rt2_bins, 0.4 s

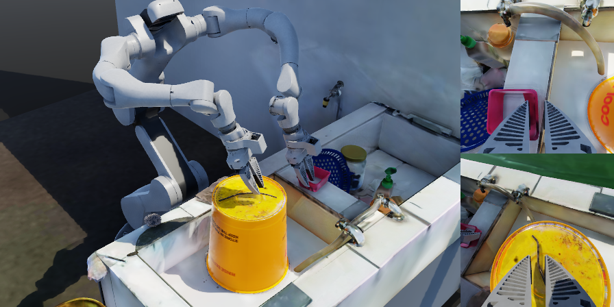R 615 -89 180, 31 25 -92, 39 -91 -12, 26. L 601 198 54, 23 24 -94, 18 -96 -20, 27. Camera 1535 -1038 1218, -61 55 -56, 67 74 0

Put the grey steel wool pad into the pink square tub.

0 97 100 142 126 123 133 177 126 136 152 128 128 128 195
